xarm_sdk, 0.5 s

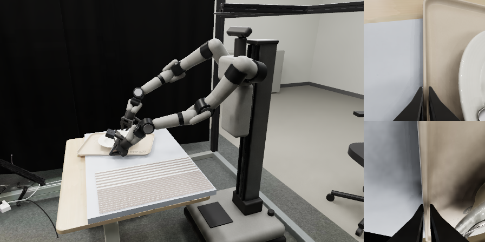R 558 -304 27, 42 8 -90, 34 91 24, 8. L 649 -56 21, 67 -42 -61, -33 -91 26, 7. Camera 709 1176 627, -31 -89 -34, -94 33 0
right.set_servo_cartesian([558.2, -304.0, 26.8, 165.2, 20.9, 154.0])
right.set_gripper_position(72)
left.set_servo_cartesian([649.5, -56.2, 21.4, 157.3, -48.3, -2.5])
left.set_gripper_position(65)

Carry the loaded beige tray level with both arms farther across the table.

right.set_servo_cartesian([561.1, -304.2, 19.2, 165.4, 20.9, 154.3])
right.set_gripper_position(0)
left.set_servo_cartesian([653.3, -58.2, 18.7, 157.0, -48.8, -2.6])
left.set_gripper_position(0)
